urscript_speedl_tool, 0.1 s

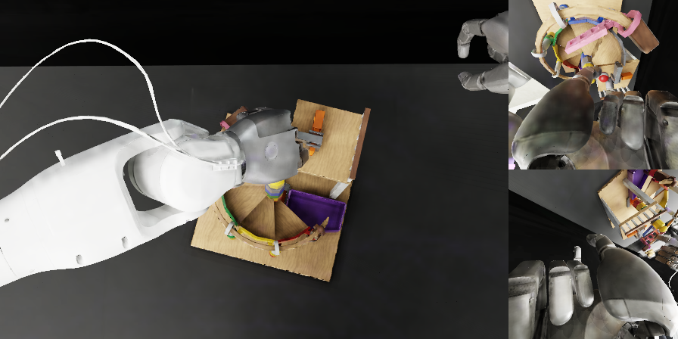R 308 779 317, -26 97 2, -8 0 -100, 24, tips -48 -78 195, -44 -109 195, -26 -77 96, -8 -80 90, 10 -86 79. L 27 794 184, 4 96 29, 88 -17 45, 17, tips -45 82 191, -44 108 192, -25 79 99, -6 81 93, 14 87 84. Camera 1030, 0 98 20, 100 0 0

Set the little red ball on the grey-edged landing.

speedl(in_tool([0.000, 0.000, 0.000, 0.00, 0.00, 0.00]), a=5) # right
rq_move(187) # right
set_thumb([0.000, 0.000, 0.000]) # right
set_index([0.000, 0.000, 0.000]) # right
set_middle([0.000, 0.000, 0.000]) # right
set_ring([0.000, 0.000, 0.000]) # right
set_little([0.000, 0.000, 0.000]) # right
speedl(in_tool([0.007, -0.002, 0.010, 0.00, 0.00, 0.00]), a=5) # left
rq_move(255) # left
set_thumb([0.000, 0.000, 0.000]) # left
set_index([0.000, 0.000, 0.000]) # left
set_middle([0.000, 0.000, 0.000]) # left
set_ring([0.000, 0.000, 0.000]) # left
set_little([0.000, 0.000, 0.000]) # left
